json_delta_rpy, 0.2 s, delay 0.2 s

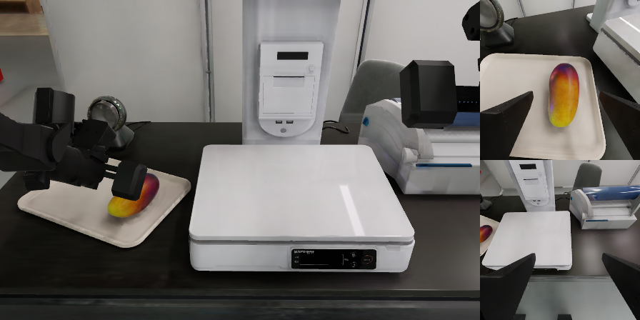R 350 -248 321, 76 2 -65, 0 -100 -2, 86. L 552 235 99, 71 -27 -65, -36 -93 0, 86. Camera -49 -2 506, 85 1 -52, 1 -100 0

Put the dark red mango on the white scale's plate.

{"left": {"position": {"x": 11.4, "y": -5.0, "z": -23.8}, "rotation": {"roll": 0.1, "pitch": -0.7, "yaw": -0.3}}}
